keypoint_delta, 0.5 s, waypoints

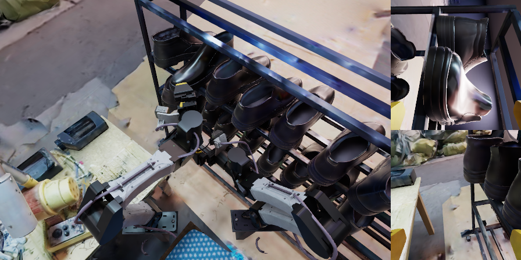R 28 766 420, -64 16 75, 77 11 63, 94. L -52 588 502, -23 0 97, -1 -100 0, 94. Camera 934, -1 85 53, 100 1 0

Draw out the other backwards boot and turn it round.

R500503502495503492499504501 L499509498493500499489509494
